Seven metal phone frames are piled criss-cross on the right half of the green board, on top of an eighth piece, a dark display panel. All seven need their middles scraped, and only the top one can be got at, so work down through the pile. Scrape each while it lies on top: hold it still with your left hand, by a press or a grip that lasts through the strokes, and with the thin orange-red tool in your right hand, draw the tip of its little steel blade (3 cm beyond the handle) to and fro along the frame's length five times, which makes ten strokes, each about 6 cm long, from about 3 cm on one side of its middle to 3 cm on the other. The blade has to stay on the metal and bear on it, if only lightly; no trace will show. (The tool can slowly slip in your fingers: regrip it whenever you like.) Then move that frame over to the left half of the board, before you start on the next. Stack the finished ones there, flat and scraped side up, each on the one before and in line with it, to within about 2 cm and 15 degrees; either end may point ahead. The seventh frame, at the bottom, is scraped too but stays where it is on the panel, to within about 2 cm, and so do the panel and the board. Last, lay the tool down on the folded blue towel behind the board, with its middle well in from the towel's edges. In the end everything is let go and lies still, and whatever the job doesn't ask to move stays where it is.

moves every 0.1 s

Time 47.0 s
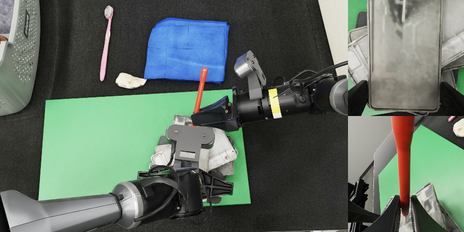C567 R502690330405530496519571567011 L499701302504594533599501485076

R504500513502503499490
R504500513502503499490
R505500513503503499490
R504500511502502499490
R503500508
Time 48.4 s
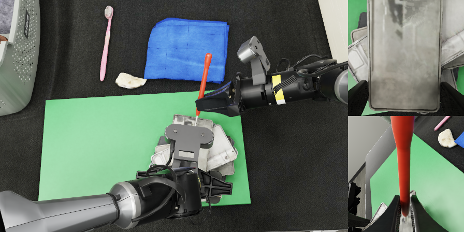C567 R505689337406534499524569568011 L499700302504594533599501485076

R499475509500499504490 L464487507500507500490
R498479504500498504490 L461492509500508500490
R497482499499498504490 L461495510501510498490
R497484496499498504490 L462495510501512497490
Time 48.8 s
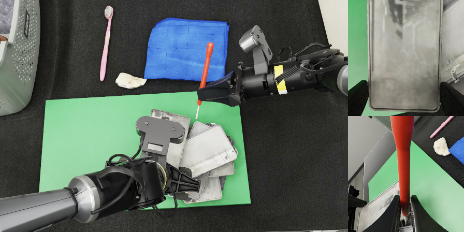C567 R505686341406535500526568568011 L484698304504595532597504476076

R496485495499498504490 L465495509501512497490
R496485495499498505490 L465495509501512497490
R496485495499498505490 L464495510501513497490
R496485495499498505490 L465496509501513497490
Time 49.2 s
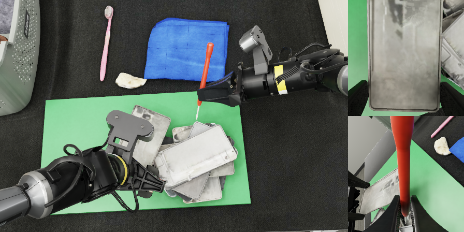C567 R505686340406534500525569568011 L470697307509595530593503462076

R496486495499498504490 L464496510501513497490
R497488497500499503490 L464496510501513497490
R498491499 L466495510502513497490
R499495500 L465496510502513498490
